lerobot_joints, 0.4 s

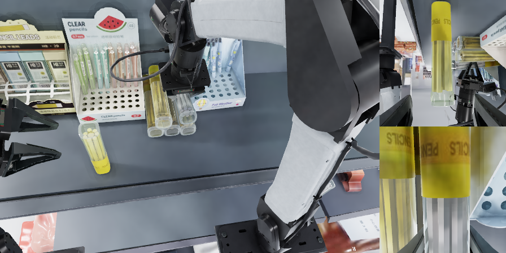R joints 24 101 71 -49 4 20, 334 -98 67, 20 1 -98, 5 -100 0, 36. L joints 21 76 47 -78 55 -69, 188 155 140, 13 -82 -55, 99 15 0, 60. Camera -85 -10 546, 55 -16 -82, -17 -98 8
{"right_j1.pos": 23.5, "right_j2.pos": 101.0, "right_j3.pos": 71.1, "right_j4.pos": -49.0, "right_j5.pos": 4.2, "right_j6.pos": 20.2, "right_grip.pos": 37, "left_j1.pos": 20.7, "left_j2.pos": 76.5, "left_j3.pos": 46.7, "left_j4.pos": -77.9, "left_j5.pos": 54.9, "left_j6.pos": -68.8, "left_grip.pos": 61}

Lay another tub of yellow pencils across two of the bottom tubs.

{"right_j1.pos": 23.7, "right_j2.pos": 100.9, "right_j3.pos": 69.8, "right_j4.pos": -44.2, "right_j5.pos": 5.2, "right_j6.pos": 21.6, "right_grip.pos": 0, "left_j1.pos": 20.7, "left_j2.pos": 76.5, "left_j3.pos": 46.7, "left_j4.pos": -77.9, "left_j5.pos": 54.9, "left_j6.pos": -68.8, "left_grip.pos": 61}
